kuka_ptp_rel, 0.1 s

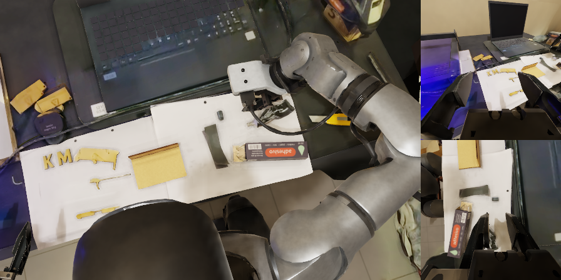R joints -63 -79 64 0 39 14 61, 270 -168 80, 2 51 -86, 100 -7 -2, 28. L joints 18 20 75 -40 -22 46 -80, 161 277 148, 88 -38 -28, -38 -92 4, 80. Camera 72 -39 736, 21 -7 -97, -28 -96 0

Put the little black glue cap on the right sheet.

R: PTP_REL {A1 0.24, A2 -0.37, A3 -0.13, A4 0.77, A5 0.01, A6 -1.01, A7 0.56}
R: GRIP(27.9)
